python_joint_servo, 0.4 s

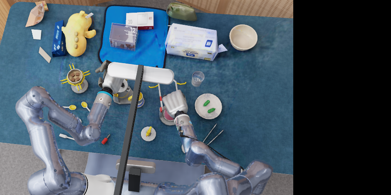R joints 21 -107 40 -119 -24 57 235, 360 -107 87, -8 15 -99, 89 47 0, 66, tips -20 86 131, -31 144 139, -27 82 75, -44 82 67, -61 88 57. L joints -67 -82 -15 -122 13 89 121, 444 174 180, 20 28 -94, 83 -56 1, 29, tips 32 93 114, 58 124 134, 54 83 87, 90 89 99, 80 91 59. Camera -82 -48 1505, 32 3 -95, 11 -99 0
right.servo_j([0.373, -1.859, 0.704, -2.083, -0.424, 0.995, 4.096])
right.gripper.move(0.066)
right.move_thumb(-0.020, 0.086, 0.131)
right.move_index(-0.031, 0.144, 0.139)
right.move_middle(-0.027, 0.082, 0.075)
right.move_ring(-0.044, 0.082, 0.067)
right.move_little(-0.061, 0.088, 0.057)
left.servo_j([-1.168, -1.438, -0.259, -2.125, 0.234, 1.554, 2.105])
left.gripper.move(0.029)
left.move_thumb(0.032, 0.093, 0.114)
left.move_index(0.058, 0.124, 0.134)
left.move_middle(0.054, 0.083, 0.087)
left.move_ring(0.090, 0.089, 0.099)
left.move_little(0.080, 0.091, 0.059)

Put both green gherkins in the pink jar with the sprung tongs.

right.servo_j([0.570, -1.477, 0.905, -2.164, 0.185, 0.971, 3.964])
right.gripper.move(0.051)
right.move_thumb(-0.019, 0.091, 0.127)
right.move_index(-0.031, 0.138, 0.139)
left.gripper.move(0.034)
left.move_thumb(0.032, 0.094, 0.114)
